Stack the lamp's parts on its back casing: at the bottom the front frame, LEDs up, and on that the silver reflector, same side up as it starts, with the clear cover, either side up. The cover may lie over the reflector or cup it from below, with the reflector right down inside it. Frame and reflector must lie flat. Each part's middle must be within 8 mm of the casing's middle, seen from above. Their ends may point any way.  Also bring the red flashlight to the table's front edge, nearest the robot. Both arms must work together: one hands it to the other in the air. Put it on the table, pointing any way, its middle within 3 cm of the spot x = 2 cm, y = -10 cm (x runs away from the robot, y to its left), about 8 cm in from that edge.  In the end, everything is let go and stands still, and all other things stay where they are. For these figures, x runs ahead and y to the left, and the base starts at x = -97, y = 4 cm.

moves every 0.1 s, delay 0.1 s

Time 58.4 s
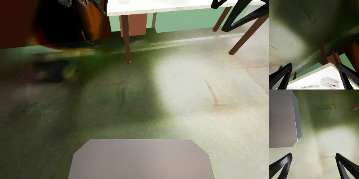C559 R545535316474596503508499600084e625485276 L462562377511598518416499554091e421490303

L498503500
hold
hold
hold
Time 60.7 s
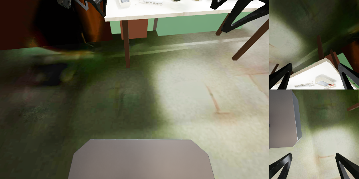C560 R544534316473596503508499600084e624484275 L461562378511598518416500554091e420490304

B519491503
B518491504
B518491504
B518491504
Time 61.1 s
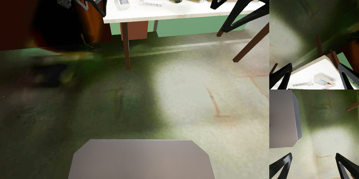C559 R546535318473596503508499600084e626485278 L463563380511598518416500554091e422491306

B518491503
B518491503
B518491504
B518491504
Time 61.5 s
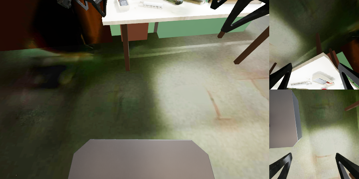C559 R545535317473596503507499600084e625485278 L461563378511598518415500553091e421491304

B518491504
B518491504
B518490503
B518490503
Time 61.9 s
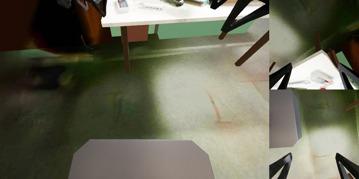C559 R544536317473596503508499600084e624486277 L461564379511598518416500554091e420492305

B518490503
B519491504
B519491504
B519491504
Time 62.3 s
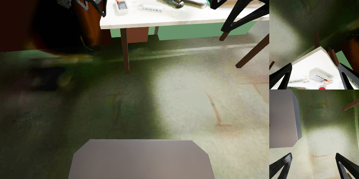C559 R544535318473596503508499600084e624485277 L461563380511598518416500554091e420491306

B518491504
B518491503
B518491503
B518491504
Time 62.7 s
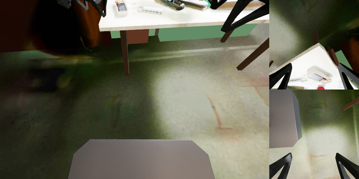C559 R546536318473596503508499600084e625486277 L462564379511598518416500554091e421492305

B518491504
B518491504
B518491503
B518491503
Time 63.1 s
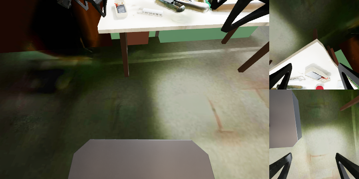C559 R546534319473596503509499600084e626484278 L463562381511598518416500554091e422490307

B518491503
B518491504
B518491504
B518491504
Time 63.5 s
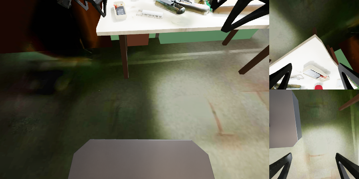C559 R546536316473596503508499600084e626485276 L462563378511598518416500554091e422492303

B518491504
B518491503
B518491503
B518490503
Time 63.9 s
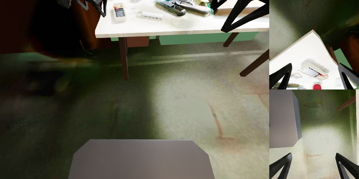C559 R546538319473596503508499600084e625488278 L462566380511598518416500554091e421494306

B518490504
B519490504
B519491504
B519491503
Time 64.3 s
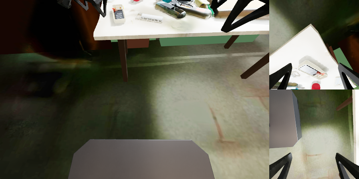C559 R547534317473596503508499600084e627483276 L464561379511598518416500554091e423490305

B518491503
B518491503
B518491504
B518491504
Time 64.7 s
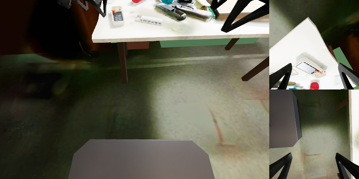C560 R545535316473596503508499600084e624485276 L461563378511598518416500554091e420491304

B518491504
B518491504
B518491503
B518491503
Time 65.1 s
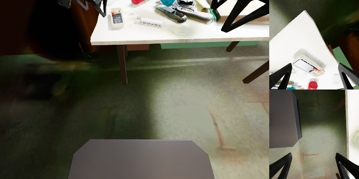C559 R542535318473596503507499600084e623485278 L458563378511598518415500553091e418491303

B518491503
B518491504
B518491504
B518491504
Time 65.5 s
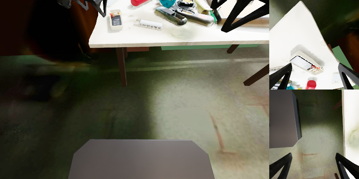C559 R545534317473596503509499600084e625483276 L462561379511598518416500554091e421490305

B518490503
B518490503
B518490504
B518491504
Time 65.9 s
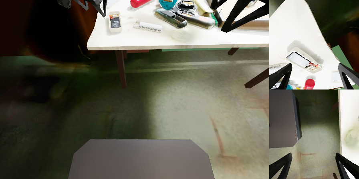C560 R542536316473596503507499600084e622486276 L458564377511598518415500553091e418492303

B518491504
B518491503
B518491503
B518491503
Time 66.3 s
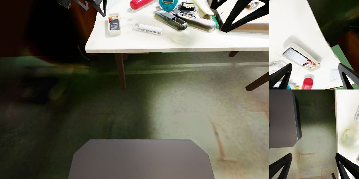C560 R548535314473596503508499600084e627485274 L464563376511598518416500554091e423491301

B519491504
B519491504
B518491503
B518491504
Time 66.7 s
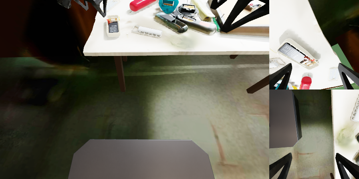C560 R541536312473596503510499600084e620486270 L458564375511598518417500555091e416492302

B518491504
B518491504
B518491503
B518490503
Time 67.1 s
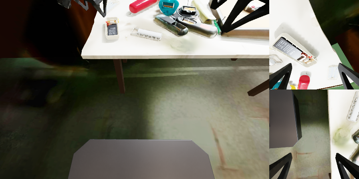C559 R545534317473596503508499600084e624484276 L461562379511598518416500554091e420490305

B518490503
B518490504
B518491504
B518491504
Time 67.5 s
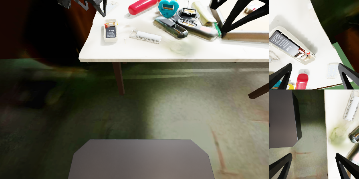C559 R547532312473596503509499600084e626482272 L464560375511598518416500554091e423488301

B518491504
B518491503
B518491503
B518491503
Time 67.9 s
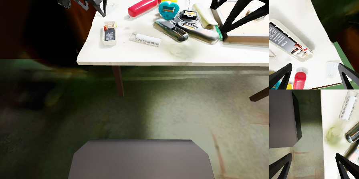C559 R543536315473596503508499600084e623486275 L460564377511598518416500554091e419492303

B518491504
B518491504
B518491504
B518491504
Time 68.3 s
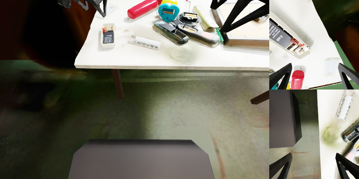C559 R547535317473596503508499600084e627485277 L463563379511598518416500554091e422491304

B518490503
B518490503
B518490503
B519491504
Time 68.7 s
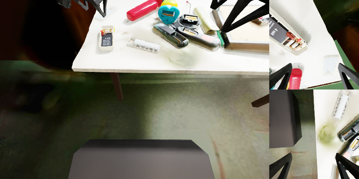C559 R543535312473596503508499600084e623484272 L459562373511598518416500554091e419491299

B519491504
B518491504
B518491504
B518491503
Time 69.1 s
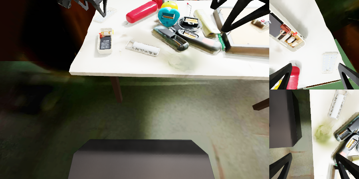C559 R546535319473596503508499600084e625485278 L462562380511598518416500554091e421491306

B518491503
B518491503
B518491504
B518490504
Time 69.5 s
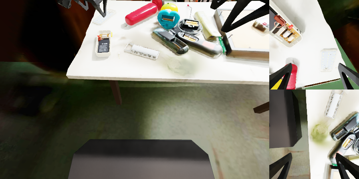C560 R545537316473596503507499600084e625487276 L461565377511598518415500553091e421493302

B518490504
B518490504
B518491503
B518491503
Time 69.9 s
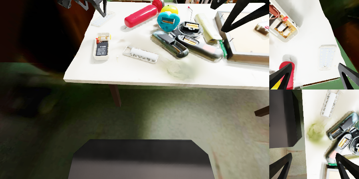C560 R544536315473596503508499600084e624486274 L461564376511598518416500554091e420492302

B518491504
B518491504
B518491504
B518491503
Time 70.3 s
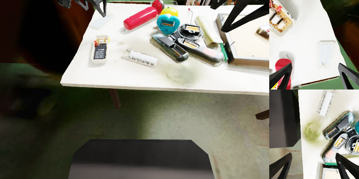C560 R548536315473596503509499600084e628485274 L465563377511598518416500554091e424492303

B518491503
B518491504
B518491504
B518490504
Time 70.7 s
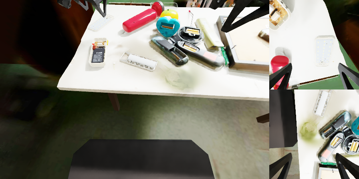C559 R549537318473596503508499600084e628487277 L465564380511598518416500554091e424493306

B518490504
B518490503
B518491503
B514493502
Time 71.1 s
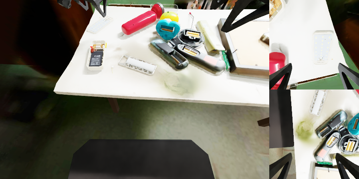C559 R545536318473596503507499600084e625486277 L461564379511598518416500554091e421492304

B509495501
B505497501
hold
hold
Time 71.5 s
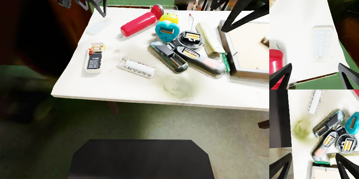C559 R543535316473596503508499600084e623485276 L459563378511598518416500554091e419491304

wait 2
L498505508
L496510516500499500500
L495519517
L498523513e506523509
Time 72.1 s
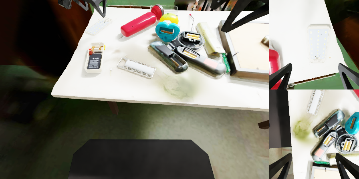C559 R543535316473596503508499600084e623485276 L458567382511598517415500553091e420495306

L499515507e500517505
L502513503
L502510503
L501510503
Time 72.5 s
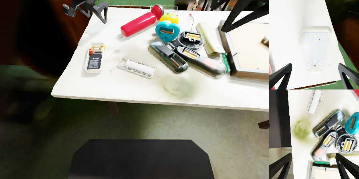C559 R543535316473596503508499600084e623485276 L457573383511598517415500553091e421500308

L502512501
L502510501
L502508502
L502505502
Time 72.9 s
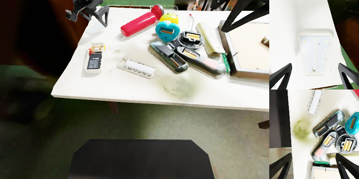C559 R543535316473596503508499600084e623485276 L458577383511598517415501553091e422502308

L501505502
L501506502
L500507501e499507501
L501507501e499508501
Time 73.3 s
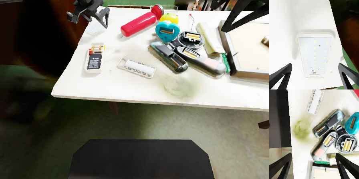C559 R543535316473596503508499600084e623485276 L457579384510598518415499553091e422504309

L503505501
L500501502
hold
hold
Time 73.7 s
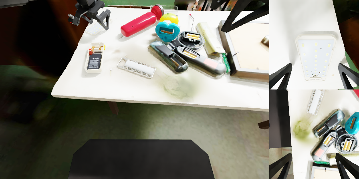C559 R543535316473596503508499600084e623485276 L458580384511598517415500553091e422505309

hold
L500501501501500501494
L500501501501500500494
L501501500500500500488
L501501499500500500488
L501501500500500500488
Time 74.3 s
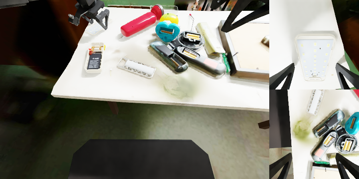C559 R543535316473596503508499600084e623485276 L458580384511598518415500553074e422505309

L500501499500500500488
L500501499500500500488
L500501499500500500488
L500501499500500500488
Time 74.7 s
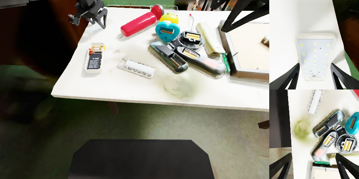C559 R543535316473596503508499600084e623485276 L458580384511598518415500553056e422505309

L500501499500500500488
L500501499500501500488
L500500499500501500494
L500500499500500500494
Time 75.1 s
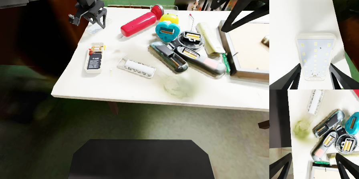C559 R543535316473596503508499600084e623485276 L458580384511598518415500553055e422505309

L501491499500500500494
L501482499500501500504
L502465498500500500500
L500453497
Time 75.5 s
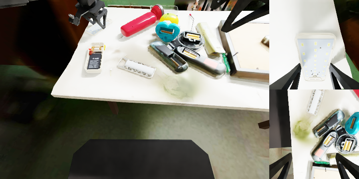C559 R543535316473596503508499600084e623485276 L458580382510598516415500553055e421504308

L502455488503493499500
L503468476504487498500
L508485466501492498500
L511490463500494498500
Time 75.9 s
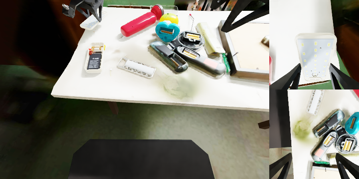C559 R543535316473596503508499600084e623485276 L457570376506598518408498540055e415497304

L510487464501491499500
L508485467501491499500
L509486467502491498500
L509487465502490498500
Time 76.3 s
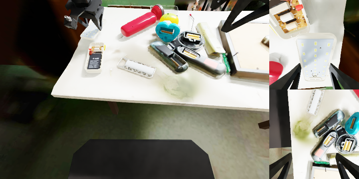C559 R543535316473596503508499600084e623485276 L459570361502598519402498521055e409495300

L508487467501492498500
L509487470502493499500
L507487474502492499500
L507488477501494498500
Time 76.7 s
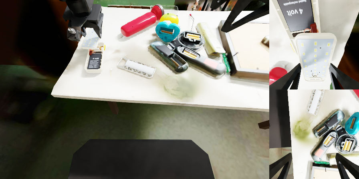C559 R543535316473596503508499600084e623485276 L460570348499598519400498507055e406495298

L505489483502495498500
L504492487501496498500
L504493488500497499500
L502496490500497499500
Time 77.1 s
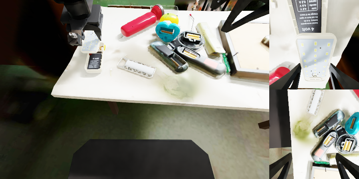C559 R543535316473596503508499600084e623485276 L461567342498598521400498499055e404495297

L503498491500498498500
L503499491500498498500
L501499491499497499500
L502498491499497499500
